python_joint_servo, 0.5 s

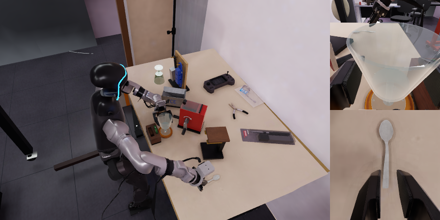R joints -61 -85 79 31 85 23 18, 319 -385 42, 58 -5 -81, 10 -98 14, 21. L joints -53 40 -64 20 -55 -22 -49, 257 -44 92, -5 -100 -7, -100 5 -1, 68. Camera 29 -636 965, 23 60 -77, 93 -36 0
right.servo_j([-1.061, -1.485, 1.382, 0.545, 1.483, 0.404, 0.315])
right.gripper.move(0.021)
left.servo_j([-0.929, 0.697, -1.109, 0.341, -0.958, -0.376, -0.852])
left.gripper.move(0.068)

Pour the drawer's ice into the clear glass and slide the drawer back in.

right.gripper.move(0.020)
left.servo_j([-0.929, 0.690, -1.105, 0.359, -0.958, -0.381, -0.862])
left.gripper.move(0.080)
